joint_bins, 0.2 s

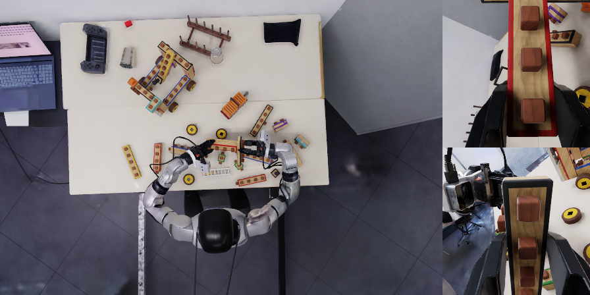R joints -42 -51 -3 5 58 62 67, 295 -111 210, 19 97 -13, 81 -23 -55, 31. L joints -43 50 -25 -21 0 5 -41, 316 2 195, 43 -85 -29, -56 0 -83, 31. Camera 240 -24 1505, 5 -1 -100, -9 -100 0

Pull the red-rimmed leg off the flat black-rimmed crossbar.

128 123 128 131 128 127 135 0 127 128 127 126 129 130 128 0
